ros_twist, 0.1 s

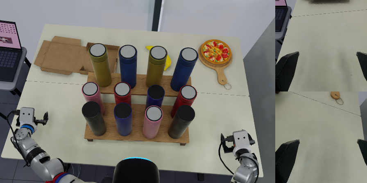R 276 -395 113, 87 1 -50, 15 -96 25, 82. L 342 449 86, 86 6 -51, -1 -99 -12, 82. Camera -10 11 1029, 45 0 -89, 4 -100 2

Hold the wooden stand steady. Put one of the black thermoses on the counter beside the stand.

right_twist: {linear: {x: -0.006, y: 0.017, z: 0.009}, angular: {x: 0.43, y: -0.09, z: -0.13}}
right_gripper: {position: 0.082}
left_twist: {linear: {x: -0.026, y: -0.027, z: -0.024}, angular: {x: -0.30, y: -0.23, z: 0.07}}
left_gripper: {position: 0.046}
